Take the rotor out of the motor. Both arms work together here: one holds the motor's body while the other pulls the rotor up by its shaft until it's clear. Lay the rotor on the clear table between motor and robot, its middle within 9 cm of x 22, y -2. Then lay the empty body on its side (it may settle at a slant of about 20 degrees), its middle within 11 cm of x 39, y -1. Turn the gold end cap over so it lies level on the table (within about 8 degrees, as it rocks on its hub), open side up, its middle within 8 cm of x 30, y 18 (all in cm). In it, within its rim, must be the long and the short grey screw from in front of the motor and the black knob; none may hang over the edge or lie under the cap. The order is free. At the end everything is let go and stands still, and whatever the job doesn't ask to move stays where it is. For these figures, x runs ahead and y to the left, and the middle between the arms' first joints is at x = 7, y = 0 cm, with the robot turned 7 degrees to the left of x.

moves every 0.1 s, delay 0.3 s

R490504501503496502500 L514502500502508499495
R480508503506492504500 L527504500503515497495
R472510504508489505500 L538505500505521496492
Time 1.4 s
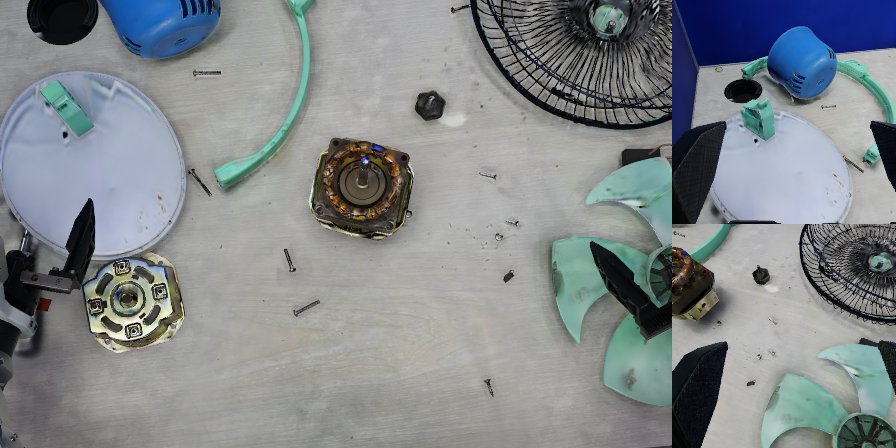C579 R561670285462557573590506542083e569669224 L438673292516531594599496484083e444683218

R469509504509488504500 L540503500506522496494
R469509504510488505500e484513490 L541503500506523496492
R469509504510487505500e486511489 L541503500506523496494
R468508504510486505500 L541504499506523496492
R467508505510487506500 L542504499506522496494
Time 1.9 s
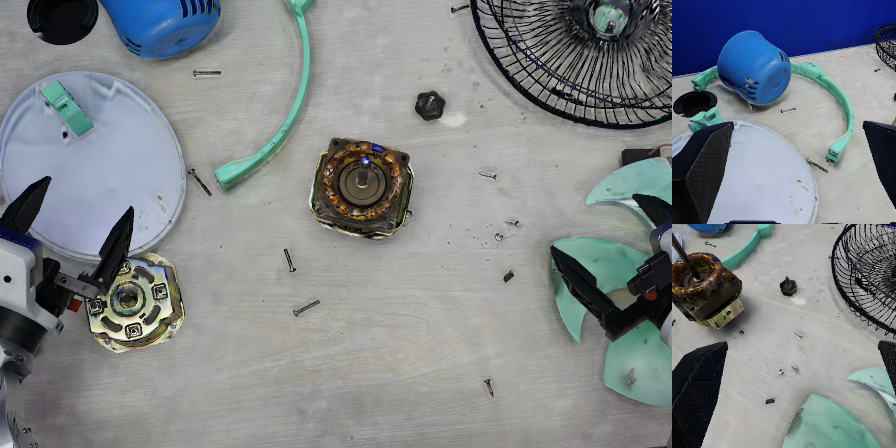C579 R552674286450548572585510552083e563675223 L450675293538525589592494462073e445684216

R468509503510487506500 L542503499506522496492
R468510503510487506500 L542503499506523496494
R468510503510487505500 L540504499506523496492
R468510503510487505500e490505498 L540505499505522496494
R478506502507491503500e496501498 L527503499504515497500
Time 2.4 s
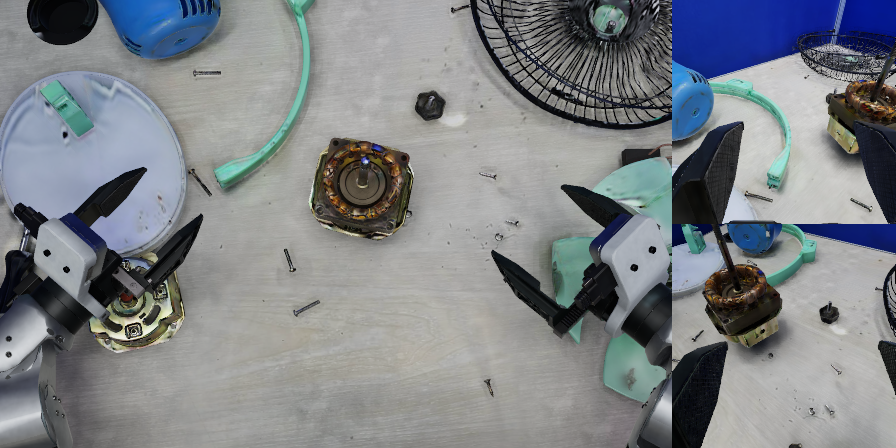C579 R540679287434533568574509567083e556680220 L467677293566516573575493434061e447684217

R479504501506492504500 L524502498503513498494
R479502501506493504500 L523501498504513498495
R479503501506492504500 L524501499504513498500
R484501501505494503500 L517501499503509498500
R487502501504495502500 L514500499503508499500
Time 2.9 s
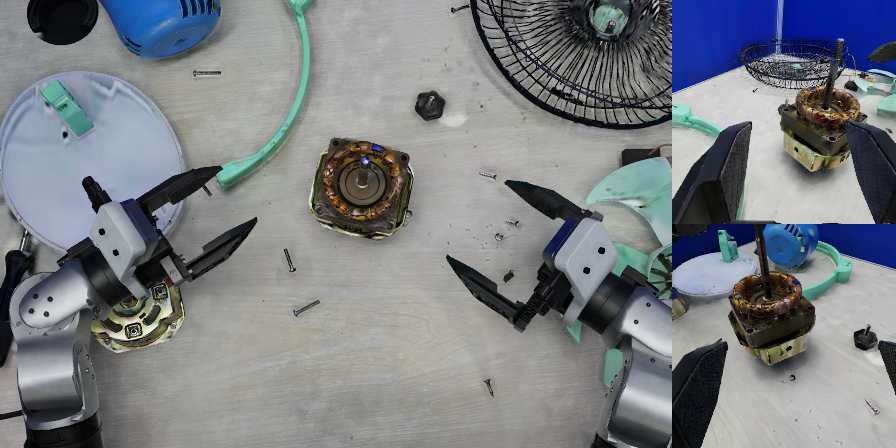C579 R530683288424523561563506577083e551682219 L480679293583508555555494417051e448684223

R488501501504495502500 L513499499503508499500
R488501501504495502500e501500502 L513498500503507499500
R489500500504496502500e503499501 L511499500502506499500
R489499500503496502500 L510498500502505499500
R491498500503497502500 L508497500502504499500
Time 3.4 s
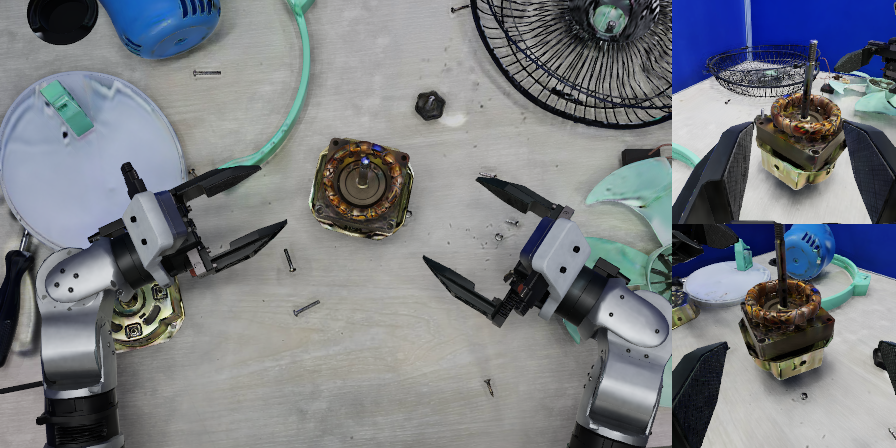C579 R525685289419517557558505581083e549683220 L487680293590505543544495410050e449684227

R492498500503497502500 L508497500502504499495
R492497500503497502500 L508497500502505499495
R491497500503497502500 L508497500502505499500
R493497500502497502500 L506497500502503499500
R494496500502498502500 L504497500
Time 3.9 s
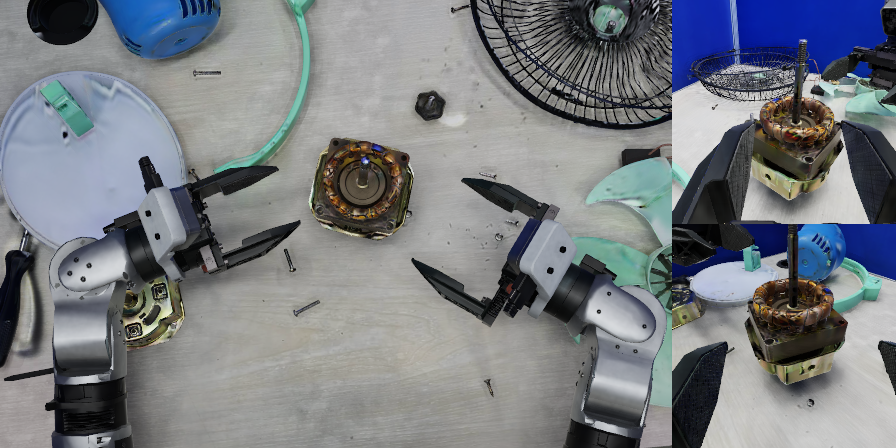C579 R523687288417515554555503583083e550683220 L490681293592503538538496408047e450684229

R496496500 L503496500
R496496500 L502496500
R496496500 L502496500
R496495500 L502496500
R496495500 L502496500
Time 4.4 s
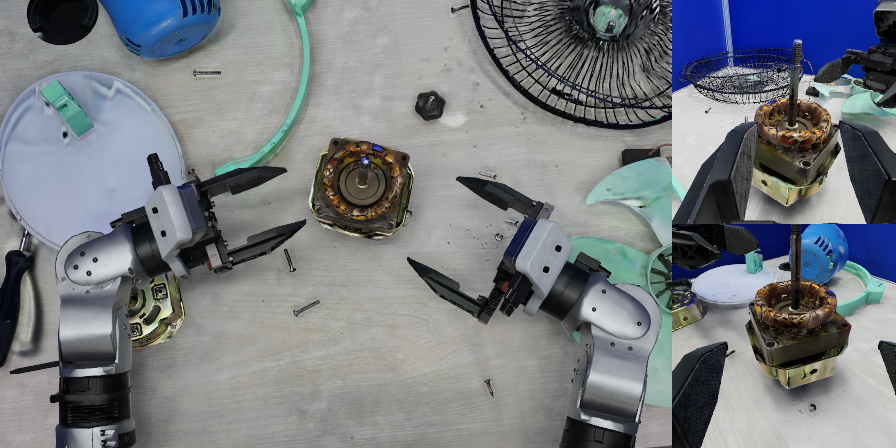C579 R522687289417513553554503584083e549683221 L491681293593502536536496407045e451684230

R496495500 L502496500
R496495500 L502496500
R496495499 L502496500
R496495499 L502496500
R496496499 L502496500
R496497500 L502496500
R497497500 L502496500
R497497500 L501497500
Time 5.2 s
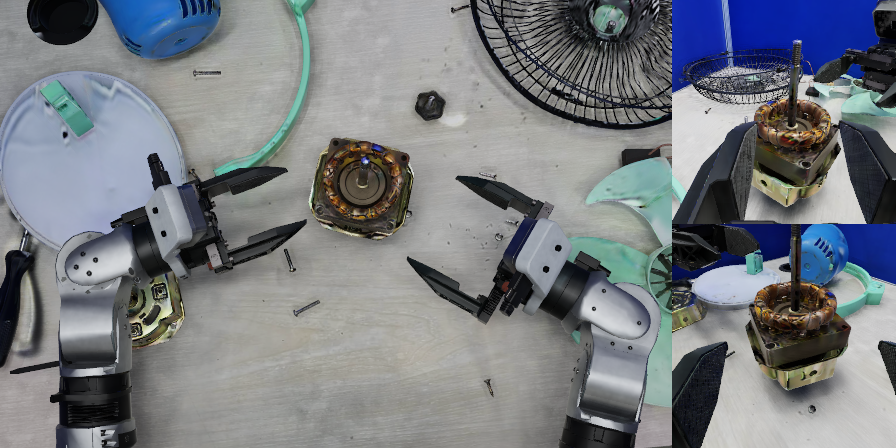C579 R522687289416513553554503584083e549683221 L491681293593502536536496407045e451684230

R497497499 L501498501
R497497499 L501498501
R497497499 L501498501
R497497499
R497497499
R498497500
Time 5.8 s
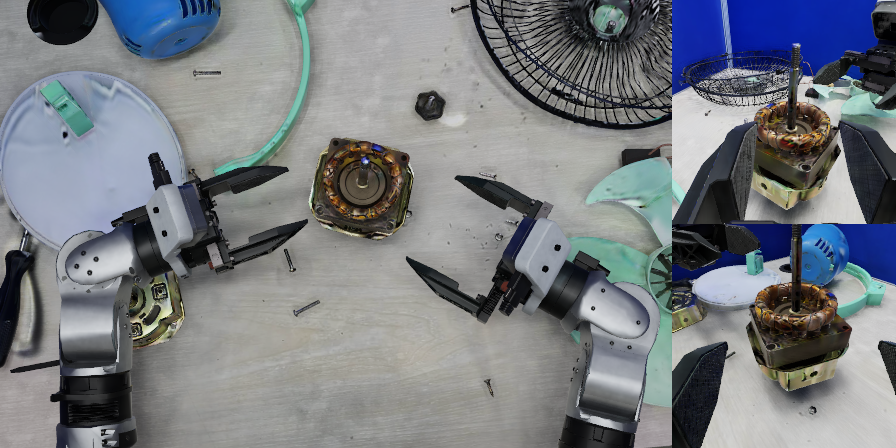C579 R521687289416513553554503584083e549683221 L492681293594502535535497407045e451684230

R499498500
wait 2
R490503506 L511502503
R481507512 L522505507
R476510517 L528506510
R476512517 L528507510
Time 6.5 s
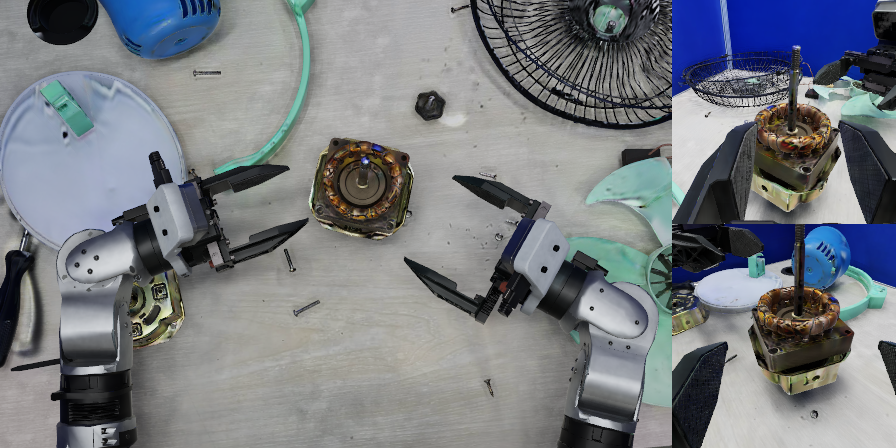C579 R521686289416511553553503585083e548683221 L492680294594502535535497406045e452684231

R476510516 L526506510
R476509515 L526505509
R478507514 L523503507
R480506512 L520503506
R486504509 L514502505
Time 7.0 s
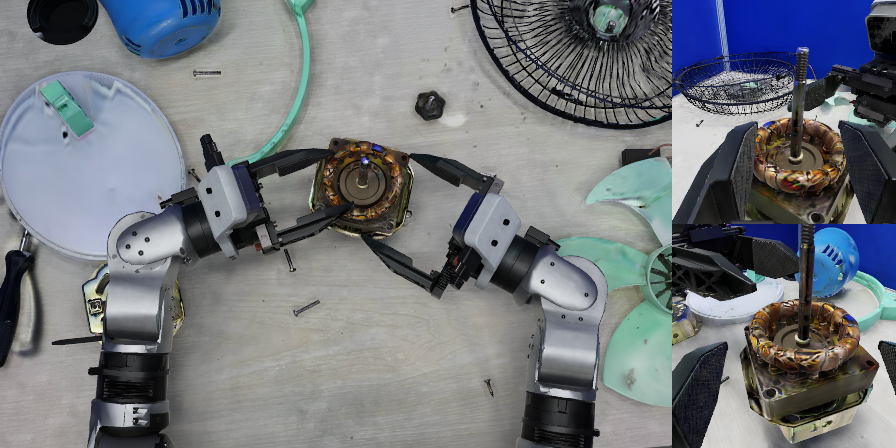C579 R510689295415510552553503585083e544684226 L503682298594502535535497406045e457683235

R490503506 L510501504
R494503503500500499460 L505501501500500500460
R496502502500500499460 L503500500500500500460
R497501500500499499460 L502499500500500500469
R497501500500499499460 L502499500500500500488
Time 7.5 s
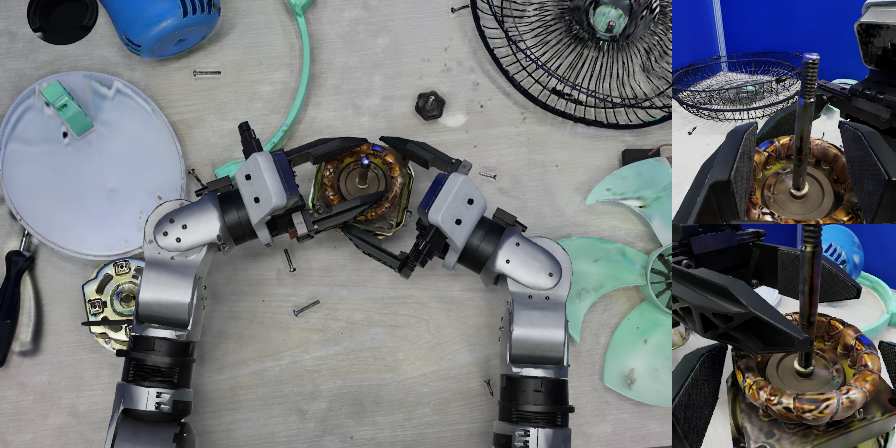C579 R505690299416511553554503584077e541685230 L509683301594503535535497407039e461682238

R497501500500499499460 L502500499500501500493
R497501500 L502499499500501500493
R497501501 L502499499500501500493
R497501501 L502485499
R497501500 L501470500
R498501500 L502457499
L502451498
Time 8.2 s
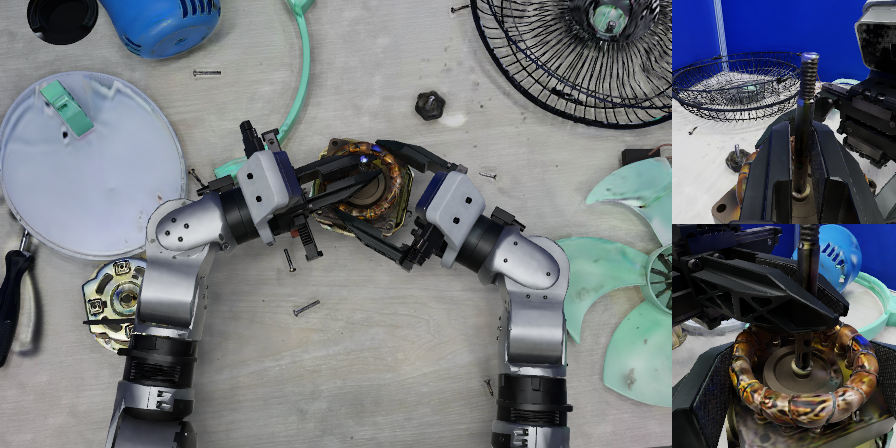C579 R504690299416511553554503584070e541685230 L510683301593503536536497407008e461682238

L501451498
L500452498
L497461493501501502493
L494469486501503505493
L490484474501506510493
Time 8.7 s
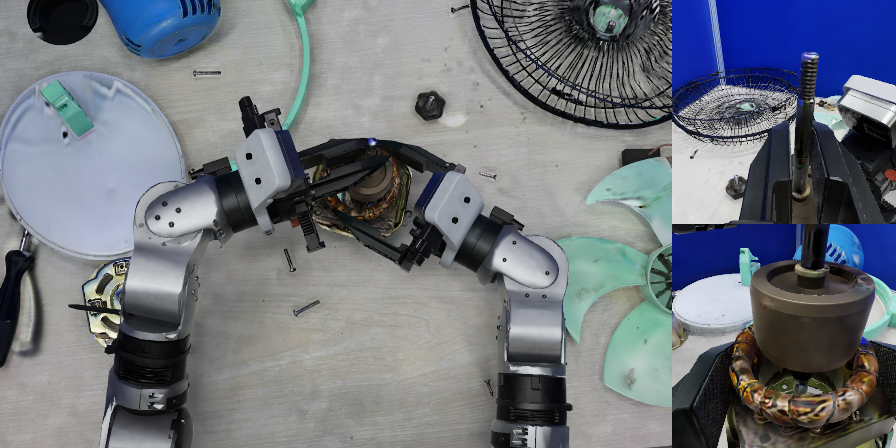C579 R504690299416511553553503585070e541685230 L511667300594504534534496406008e460680241

L489494465501508513493
L490505460501510516493
L493512458501512518493
L496511471500508513493
L499516473500508513493
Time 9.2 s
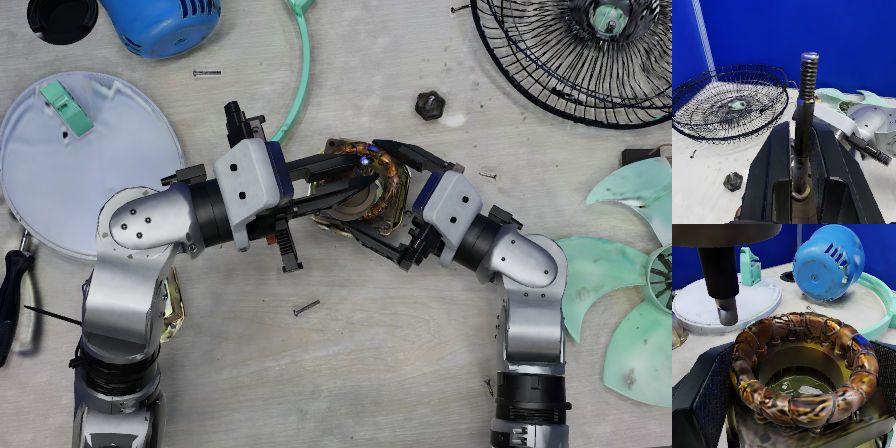C579 R504690299416511553553502585070e540684230 L508659292595517528528501404008e454677245

L500522474500508514493
L499519479500507512493
L500521481501507512493
L501525480501507514493
L500522484501505512493
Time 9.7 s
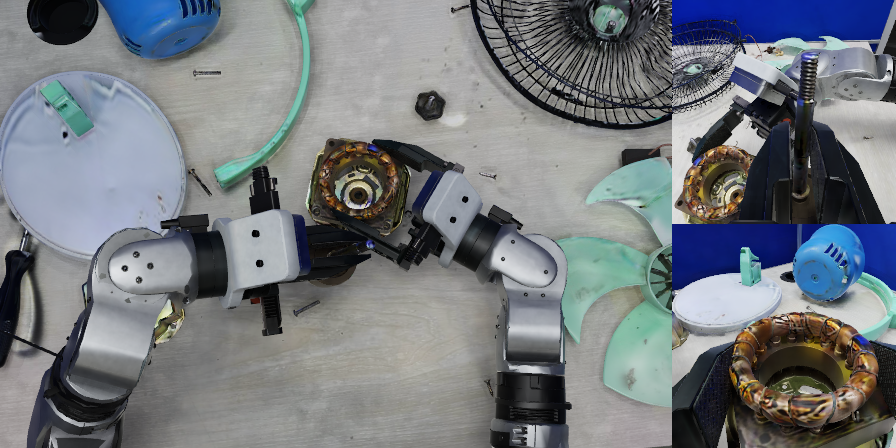C579 R504690299416511553553502585070e540684230 L507667278591538513513505401008e447676244

L501523482501506513493
L502526481501507515493
L500522486501505513493
L501523484501506513493
L501526483502507515493
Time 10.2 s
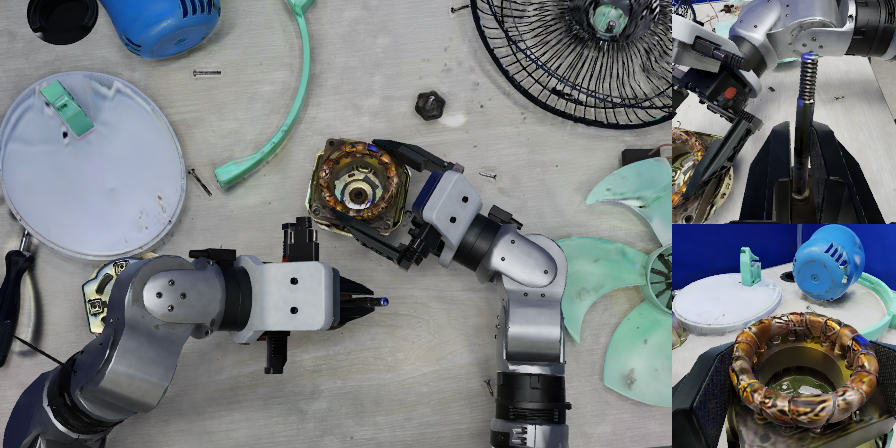C579 R504690299416511553553502585070e540684230 L508676269584555502499505400008e444674243

L500522486502505513493
L500524485501505513493
L500527483501506515493
L500522487502505512493
L501523486502505513493
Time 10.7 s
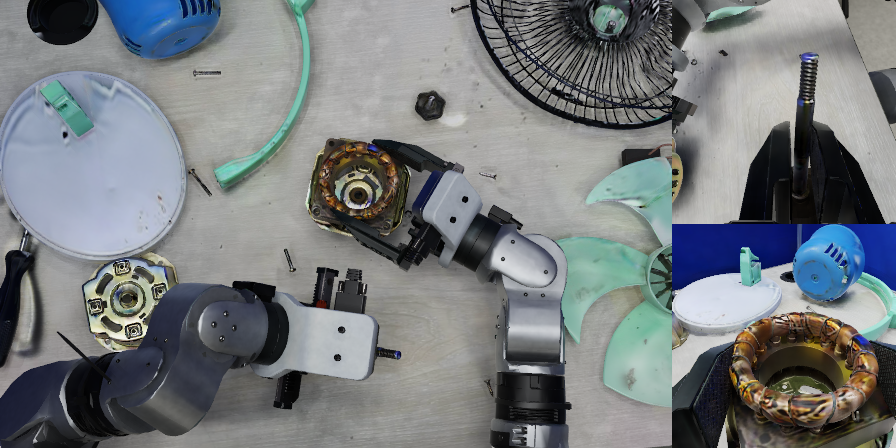C579 R504690299416511553553502585070e540684230 L509687259570571492486503401008e444672246

L502526483502506514493
L502521487502505512493
L501523493501502508493
L503523498501500505493
L505518500
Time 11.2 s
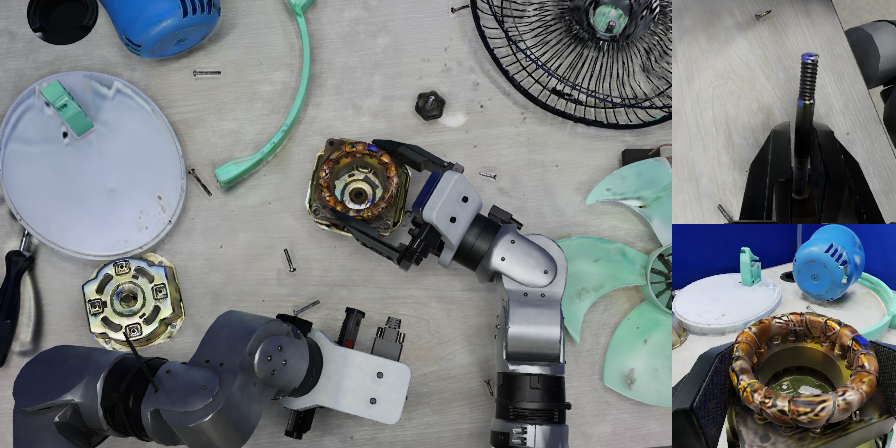C579 R504690299416511553553502585070e540684230 L510698251552584485474499404008e448671250

L507515501
L508514503
L509515503502497499493
L506511504502497499493
L504510504501497500493
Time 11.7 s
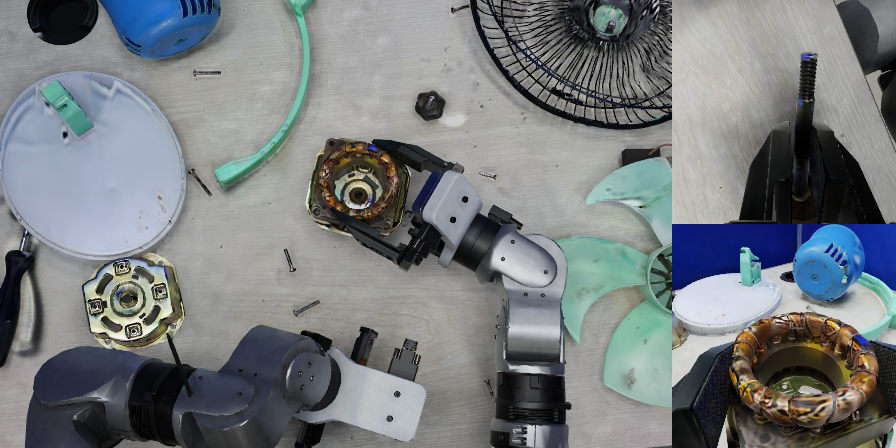C579 R504690299416511553553502585070e540684230 L511706248545588483470496405008e451672249

L503509505
L503510504501497501493
L503509504501497500493
L503508504501497500493
L503508504501497500493
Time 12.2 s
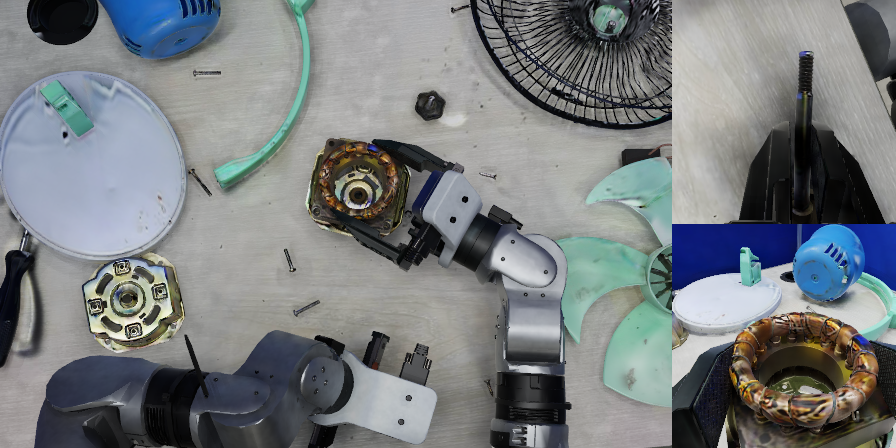C579 R504690299416511553553502585070e540684230 L513710247546587483470497405008e452674248

L503508504501497501493
L502506503
L501504503
L500502503
L500502504
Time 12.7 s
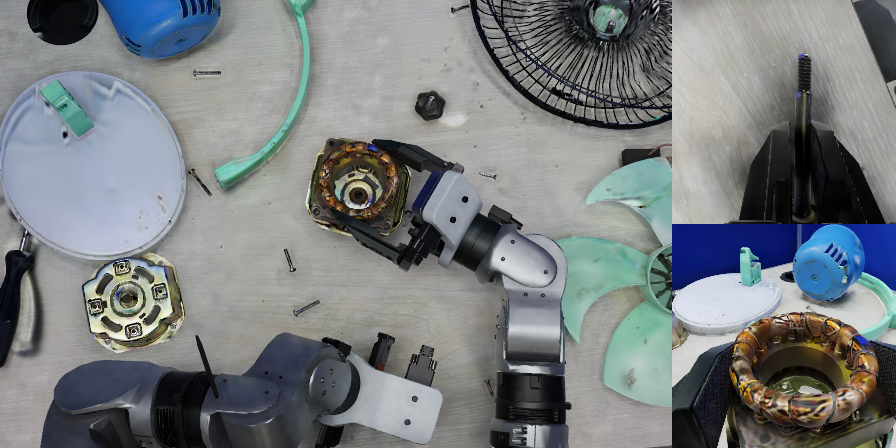C579 R504690299416511553553502585070e540684230 L515713247545588484470498405008e453675247

L500502504
L500502503
L500502503
L500502503
L500502503
L500502503500497500523
L500502503500497500523
L500501503500498499518
L500500504
L501500504
L500500504
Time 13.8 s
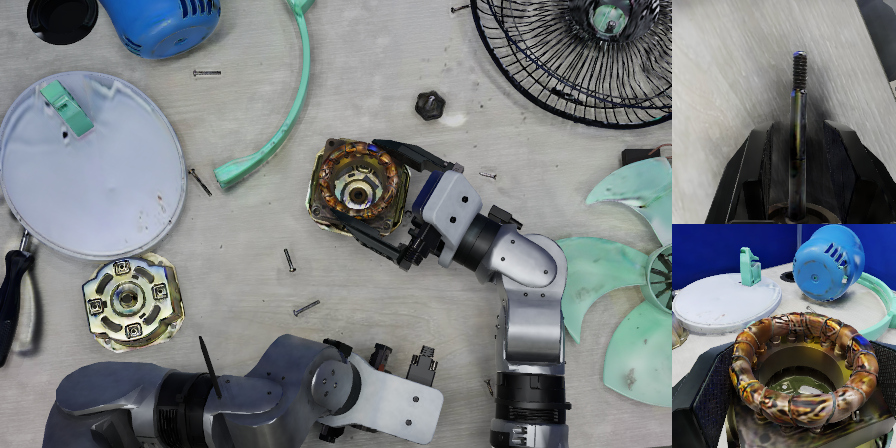C579 R504690299416511553553502585070e540684230 L515714247545588484471497404028e454675247

L500500504
L499485506501497499500
L498470507501496499500
L498460509501496499500
L493465516500494497500
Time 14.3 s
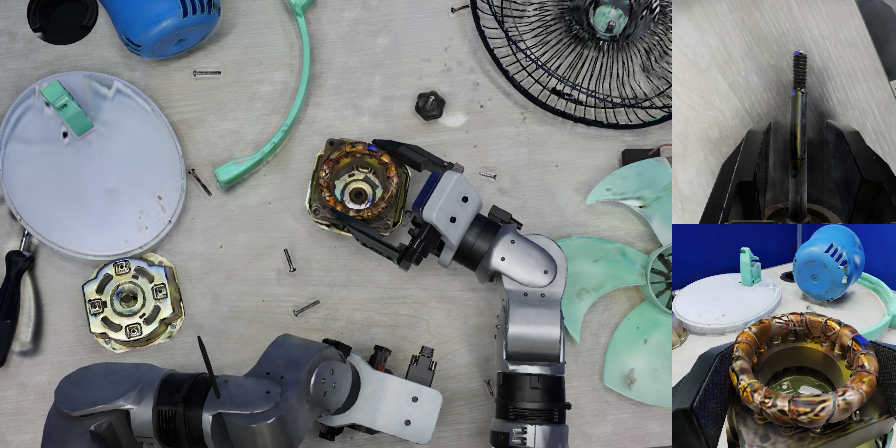C579 R504690299416511553553502585070e540684230 L515713247545588484471498404030e453675247

L486471526500491496500
L483475532500489495500
L483476535502489494500
L483477536502490494500
L481478538503489494500
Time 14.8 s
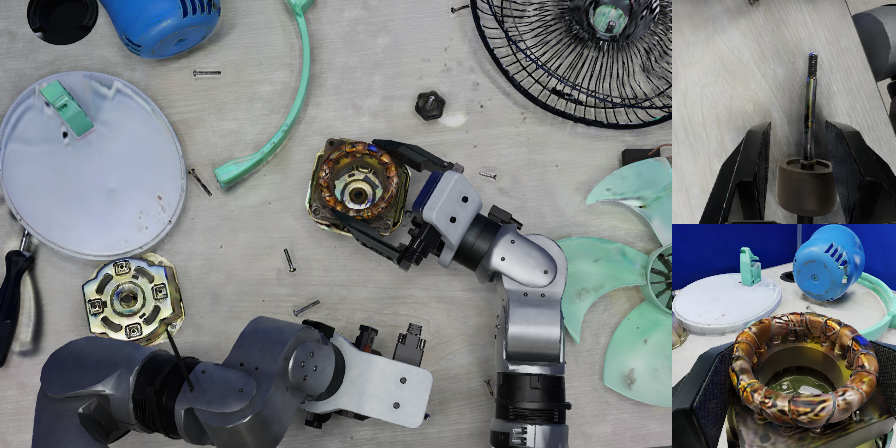C579 R504690299416511553553502585070e540684230 L511701253547587487476499403030e452670251

L488483528502492495500
R500496499500500498490 L487483530502491495500
R500493499500499496490 L484483532502491495500
R500489498501498495490 L478480539502488495500
R501489498502498496490 L485484529502491496500
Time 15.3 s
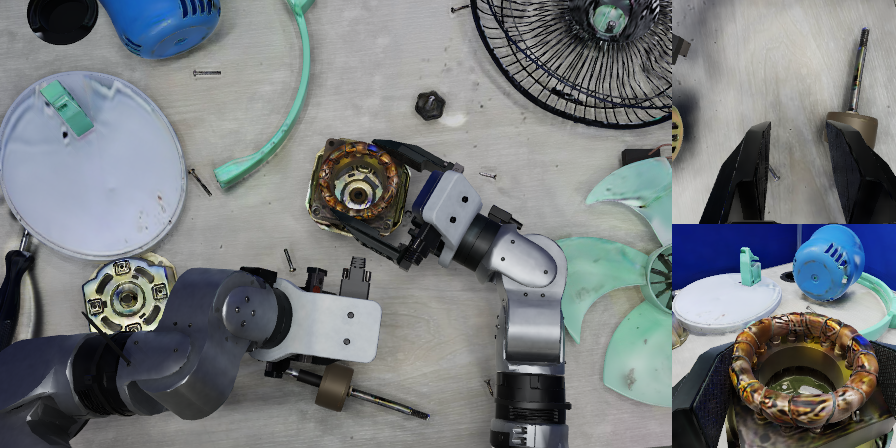C579 R504690300416512553553502585070e541684230 L503693264553585495487502401030e443666251

R501487498504497495490 L485484529502491496500
R501485497505497494490 L483482533502491496500
R500483497506496492490 L477479540503489495500
R499482499506497495490 L483483531503491496500
R498483498507495494490 L483483530503491496500
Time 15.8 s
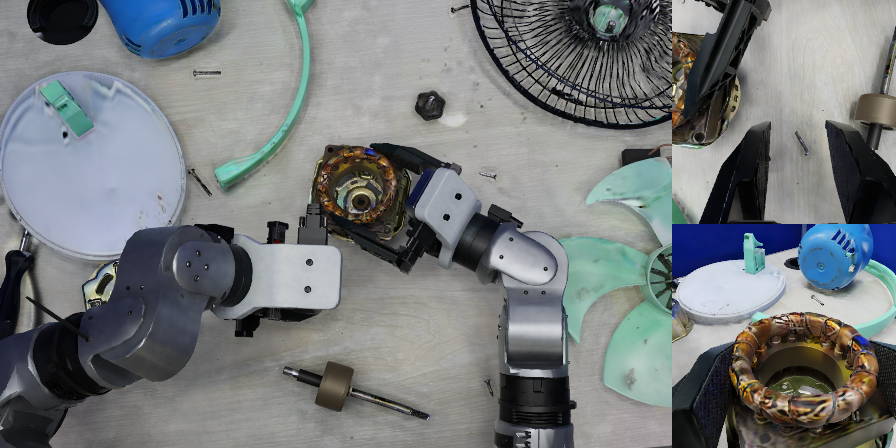C579 R503690298416520550551502586070e542684230 L497688275557582501497503400030e439663250

R498483497508494492490 L481480533503490495500
R498484496509493489490 L476478539503488495500e491483502
R497483498509495492490 L482482529502491496500e492485502
R497484498509494492490 L481484529502491495500
R497485497509493490490 L480485531502490493500
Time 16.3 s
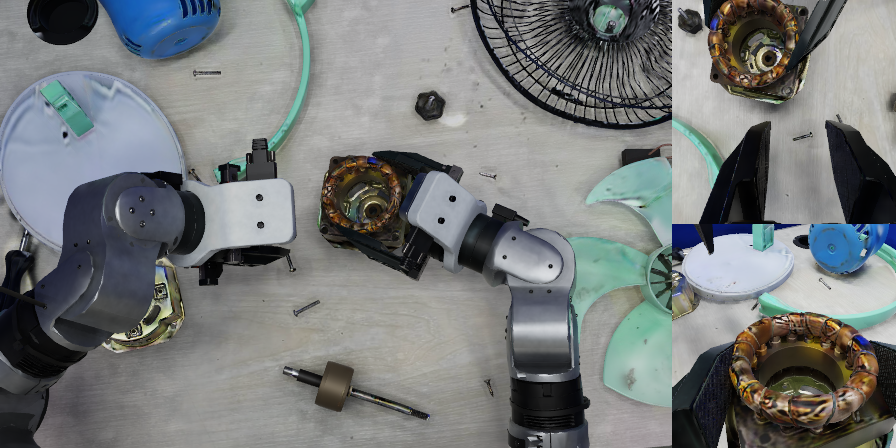C579 R504690296417532545547496588070e545683231 L489682287560580509509505401030e436660250

R498486496509493488490 L474481538504488492500
R497487495509493487490 L473480540505487490500
R498487495509492487490 L472481540505487489500
R498488496508493487490 L473483537504487489500
R498489496508492485490 L474483536505488488500
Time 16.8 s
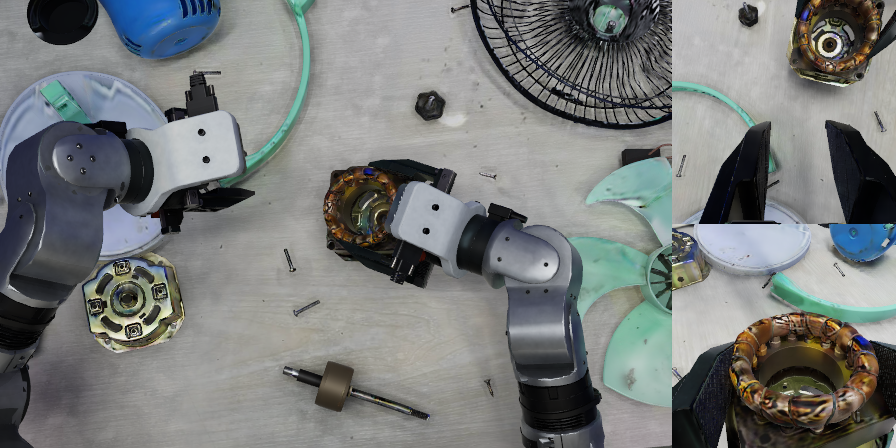C579 R504690292419544539537487592070e549682233 L481677299564575518521506402030e434655251

R498490494508491483490 L473484536505488487500
R499492494509490481490 L477486530504490489500
R499494494509490481490 L482488522504492491500
R499496495509490480490 L490491512503495495500
R500497496509491480490 L494492507502497496500e496493500
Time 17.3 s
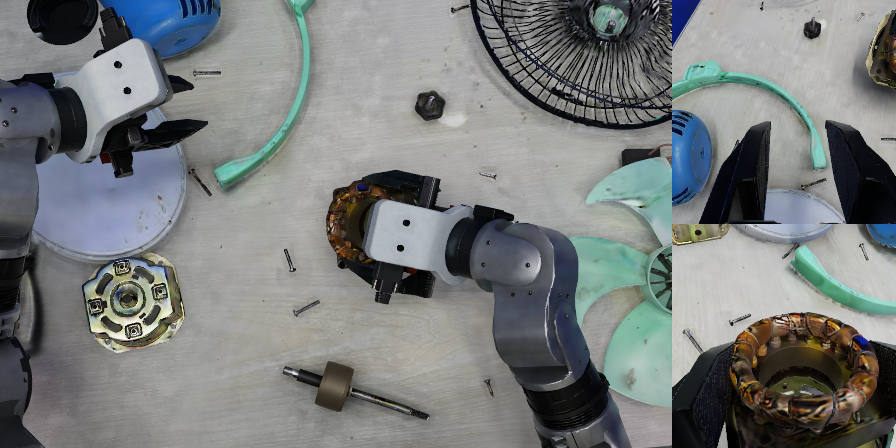C579 R504691288427561532522476595070e553679237 L470673313569564532537506407030e435654253

R500499497508491480490 L497492504502499497500e496493500
R501500498508491480490e509479523 L497493503
R502501499508491480490e508477525 L497494503
R502502499508491480490 L496493503
R499503497507491481490 L496493503502498499500
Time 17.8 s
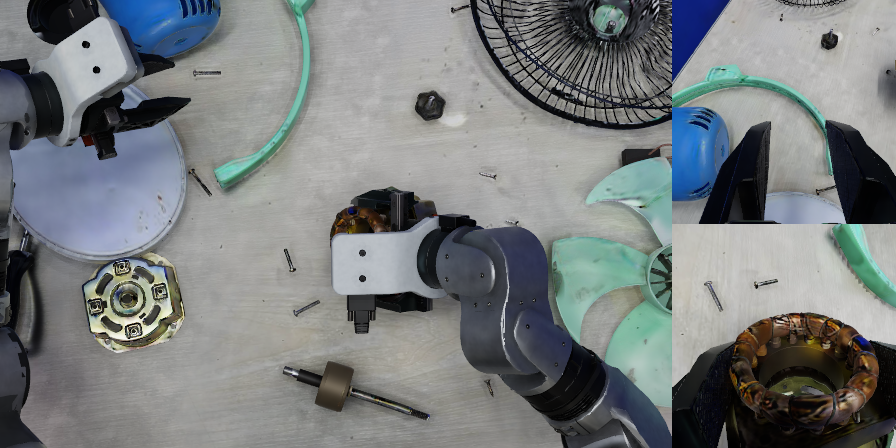C579 R504693284444579525498468595070e556674244 L468672316572560536541505409030e435652254

R501503500508492480490 L496493503502498499500
R502503501508493481490 L496493503
R502503502508493481490e489476527 L496493503
R501504504507495486490e491479521 L496494503
R501505505506497491490 L497494503
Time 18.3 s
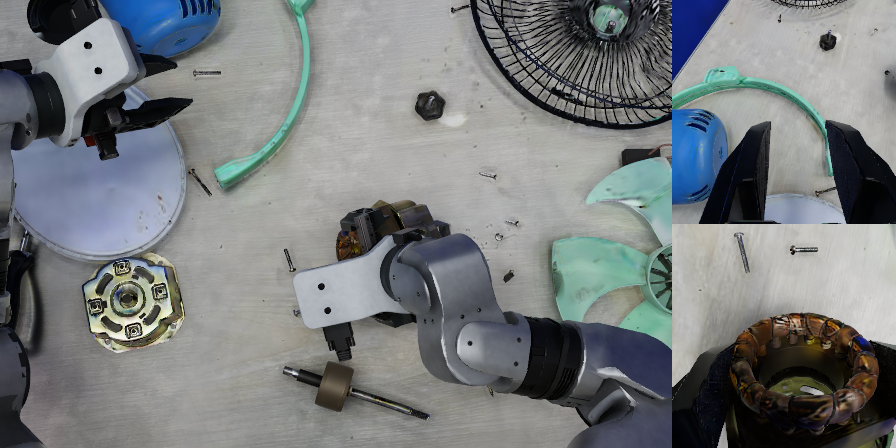C579 R505698280468592523473468591070e556666253 L468672316572560535540505409030e435652254

R501506503503498496490 L497494503
R498501507504499499490 L497494502
R496497511506499502490 L497494502
R496497511505500503490 L498494502
R497498510505500502490e501496503 L498494503
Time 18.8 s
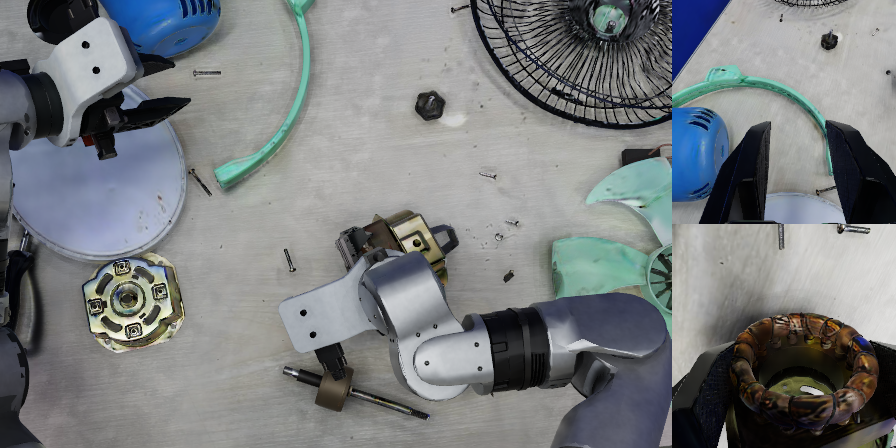C579 R506703277484596523461472588070e552661260 L467672316572560536541505409030e435652254

R498498509504501502490e500495503 L497495503
R499499506 L497495503
R499498505 L498495502
R500498505 L498495502e497495499
R500497505 L498495502e497495499
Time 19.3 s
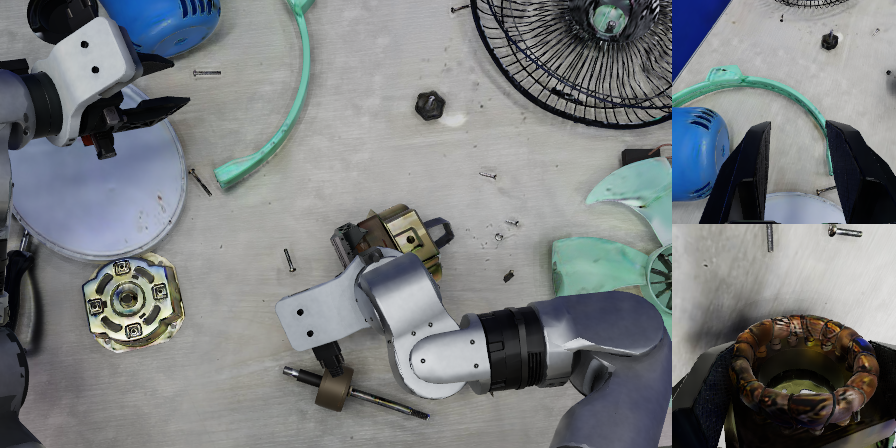C579 R505704279483595527460468586070e552661260 L467672316572560536541505409030e435652254

R500497505 L498496502
R501497504 L499496502
R501497504 L498495503
R501497505 L498495502
R500497505 L498495502
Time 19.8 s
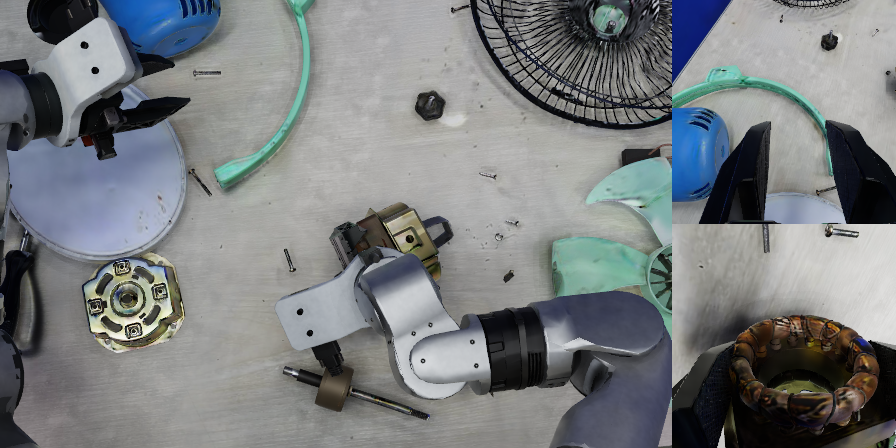C579 R505704279482594528460467585070e552661260 L467672316572560536541505409030e434651253

R500497504 L498495502
R501497504 L497495502
R501497504 L497495502
R500497504 L498496502
R500497504 L498496502
R501497504 L498496502
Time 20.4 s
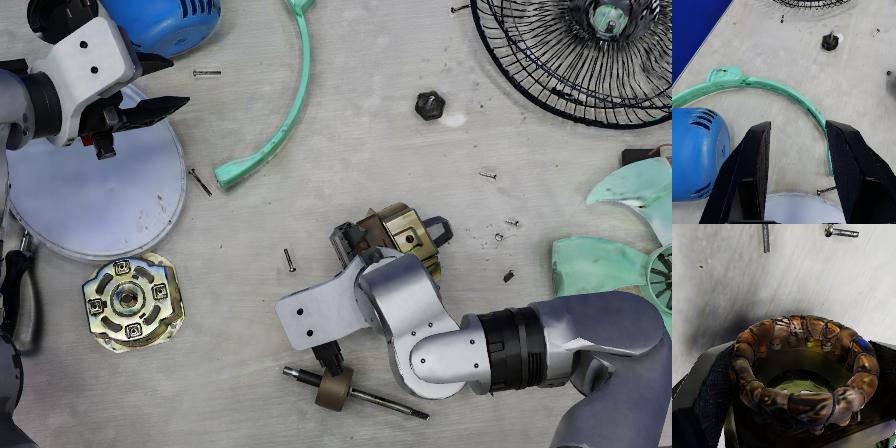C579 R505704279482594528460467585070e552661260 L467672316572559536541506409030e434651253

R500497504 L498496502
R500497504 L498496502
R500497504 L498496502
R500497504 L499496502
R500497504 L499497501
R500497504 L499498501
R500497504
R500497504
R500497504
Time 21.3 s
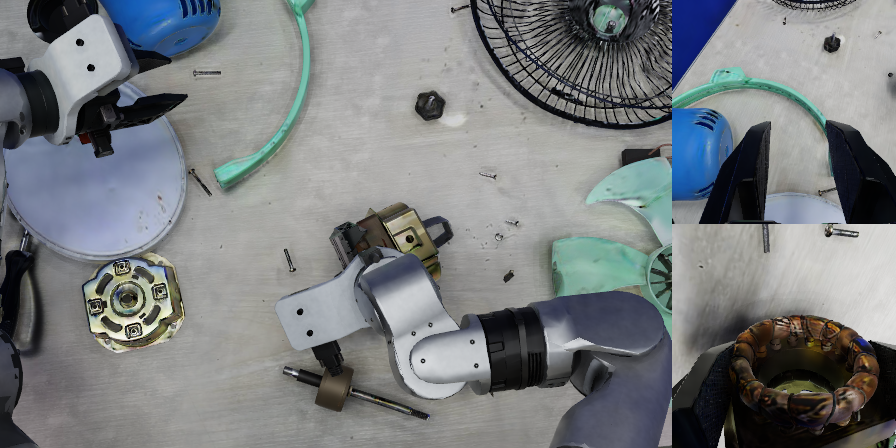C579 R505704279482594528460467585070e552661260 L467671317572559537542506409030e434651253

R500497504
R501497504501501501514
R500497504501501501513
R500497504501501501511
R500496506
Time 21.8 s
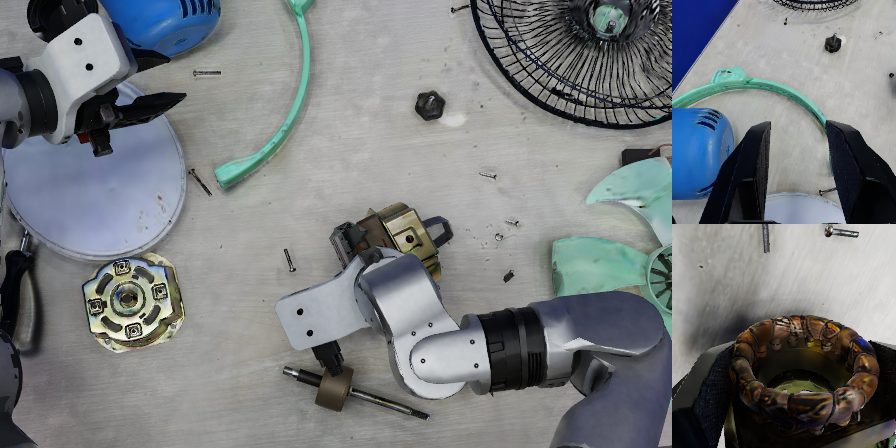C579 R505704279482594528460467585071e552661260 L467671317572559537542506410030e434651253

R499495506
R499495506
R499495506
R492488502499502503500
R484481499496503505500
R471480498492504507500
R463483498490505509500
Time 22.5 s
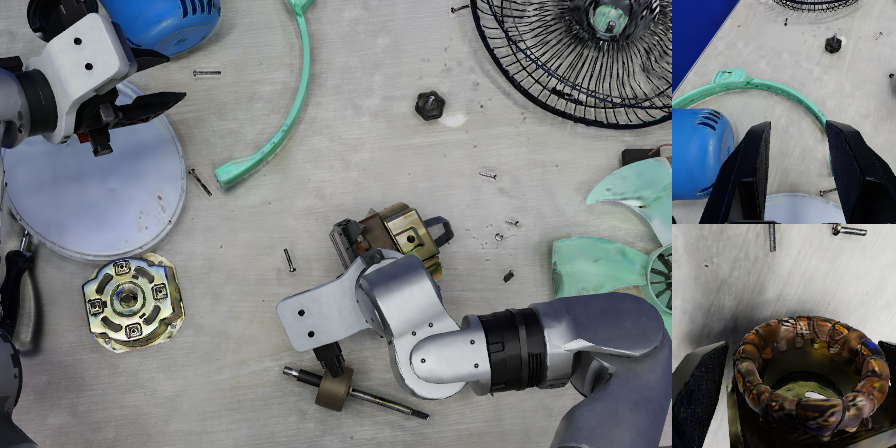C579 R505705279483595526460469586082e551661260 L467671317572559538542506410030e434651253

R473489501493505507500
R474492504493506507494
R468494505492506507494
R460494504491505509500e470499506
R461494506490506508495e471498504
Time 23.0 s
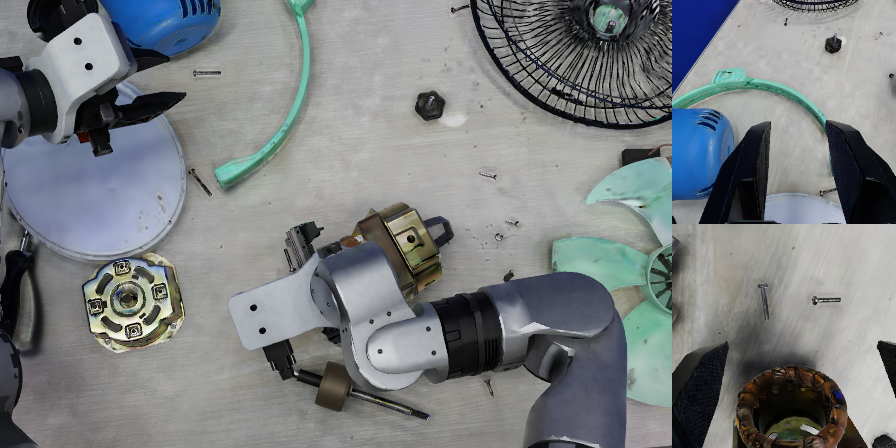C579 R494701276477596515466478591081e542661264 L467671317572559538542506410030e434651253

R461495505490506509500
R461494504491505509500
R475494506494504507500
R479493506495504506500
R480493506496503506500
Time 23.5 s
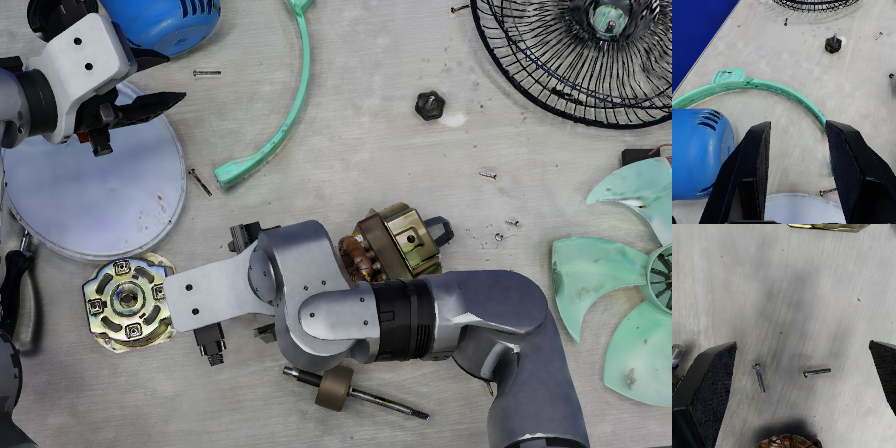C579 R478701274469595502473490596072e530663264 L467671317572559538542506410030e434651253

R478493504496503506500
R482493505497503505500
R485493505497502505500
R488493505498501504500
R489493505498501504500
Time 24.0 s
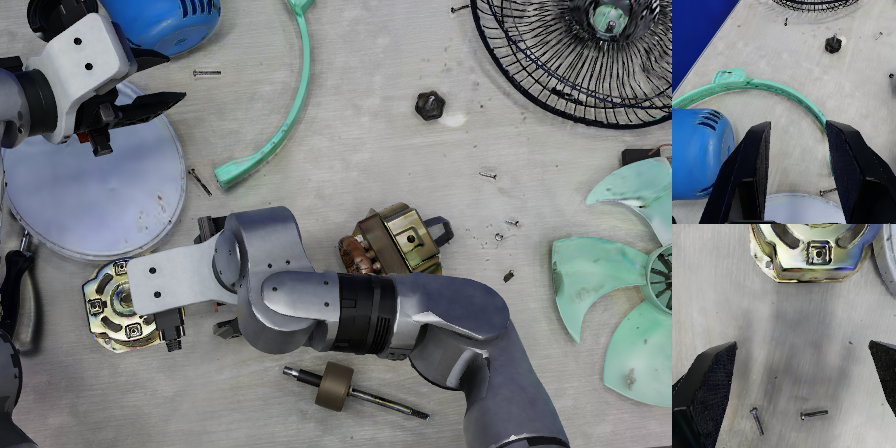C579 R470701274465594496479496598072e523663262 L467671317572559538542506410030e434651253

R488492504499501504500
R489492504499501504500
R489493503499501504500
R491493503499501504500
R493493503500501504500
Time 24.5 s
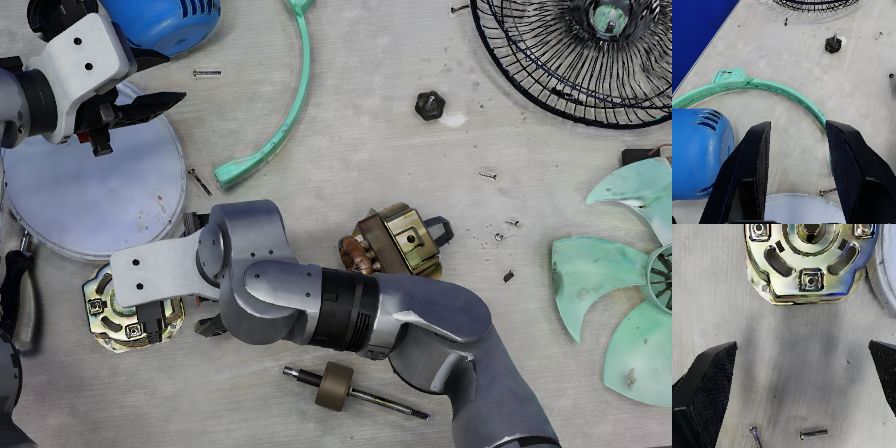C579 R466702274463593493480500598072e520663262 L467671317572559538542506410030e434651253

R495492504500500504500
R495492503500500503500
R495493503500500503500
R496493503
R496493503500500503500
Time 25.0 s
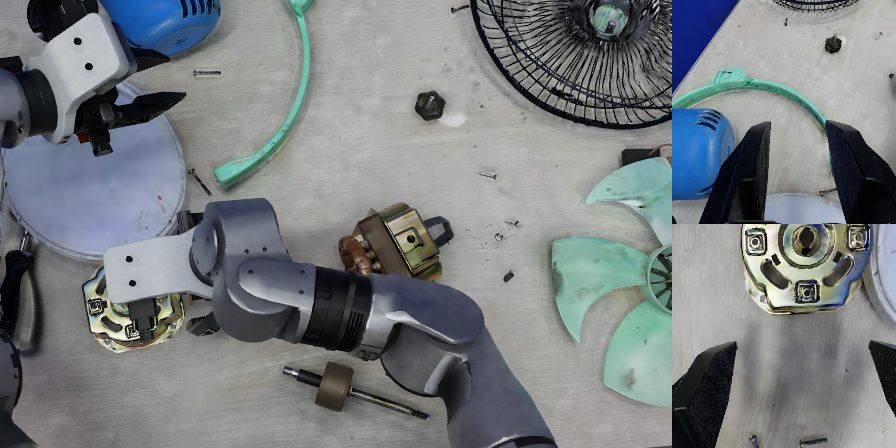C579 R464701275462592492481501598072e518663261 L467671317572559538542506410030e434651253

R496493502500500503500
R496493503501500503500
R496493503501500503500
R496493502500500503500
R496493502
R496493502
R496493503
R496493503
R496493503
R496493503501500503500
R496493503501500503500
R496493503501500503500
R496493502
R496493502
R497494502
R497495502
R497495502
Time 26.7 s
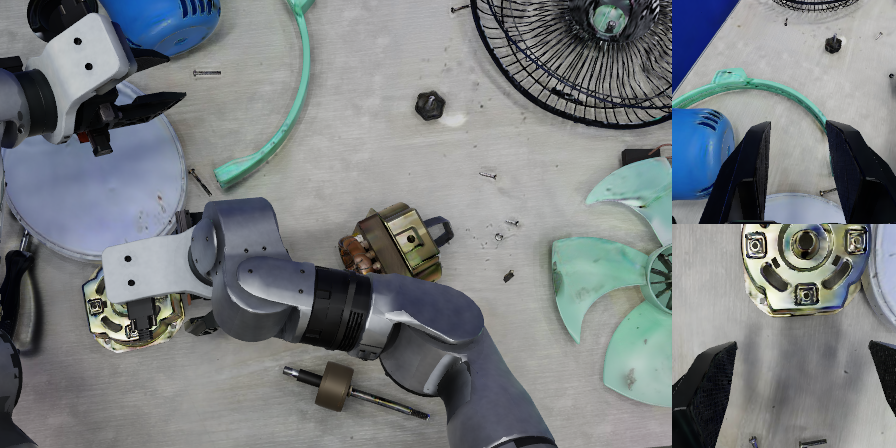C579 R464701275461592492482501598072e518663261 L467671317572559538542506410030e434651253

R497495503
R497495502
R491505503500497502500
R484514504500494502500
R482520503500495502500
R485520502500497502500
R489516502
R491514500
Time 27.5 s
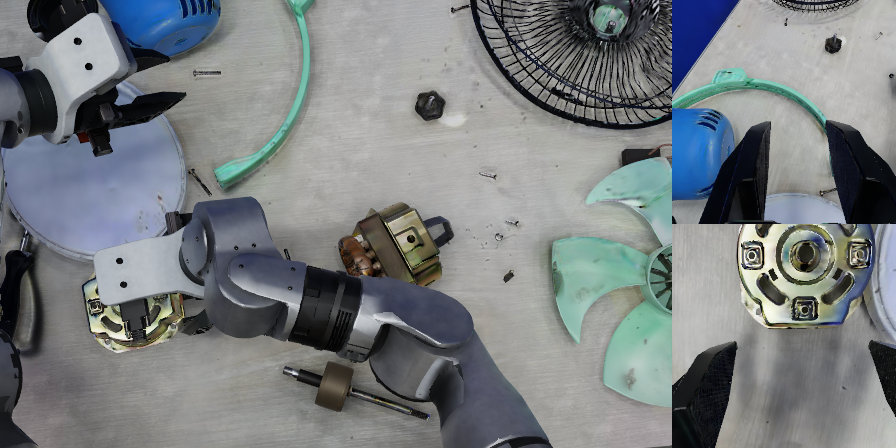C579 R461704275461592491478500597072e516663260 L467671317572559538542506410030e434651253

R493509500
R494505500
R495501501499500501460
R496498500499500501460
R496497500500500502460
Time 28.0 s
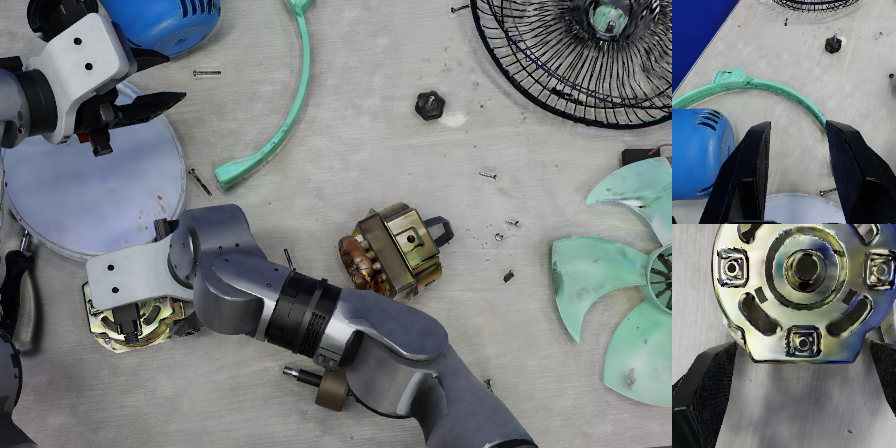C579 R458712275461592491476500597072e512663257 L467671317572559538542506410030e434651253

R497496501500500502460
R497496501500500502460
R498496501500499501460
R503482501499501506490
R508469502498502510490
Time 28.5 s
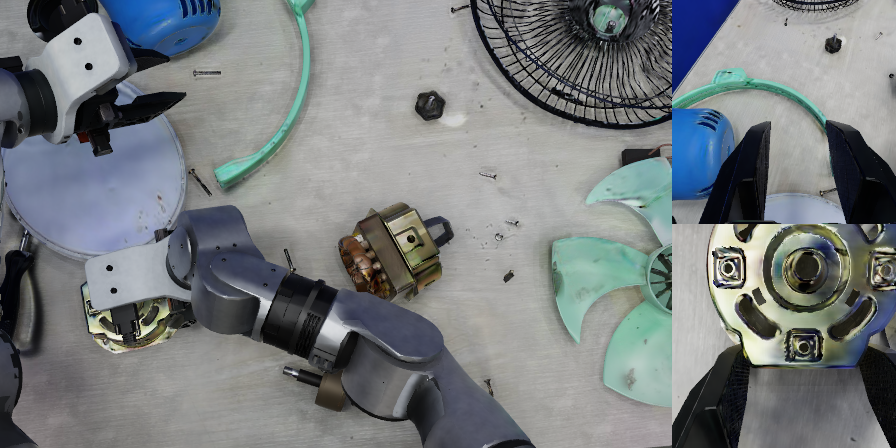C579 R457713275461592490477500597055e512664257 L467671317572559538542506410030e434651253

R513461500496503516490
R514459496495503519490
R517461492494503523490
R520462493494504524490
R523463493495505525490 L502499498
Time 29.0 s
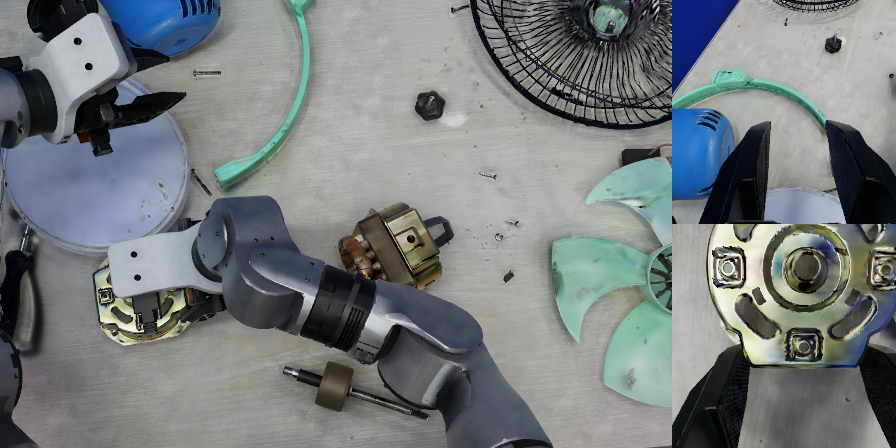C579 R463706276453587489481502598055e520667258 L467671317572559538542506410030e434651253

R524462496495505526490 L504499496499500498500
R525462496496505526490 L509497490498501494500
R526461497496505526490 L512496486497502490500
R528462497497505525490 L518493479497504486500
R529463497497505525490 L523490475497505483500
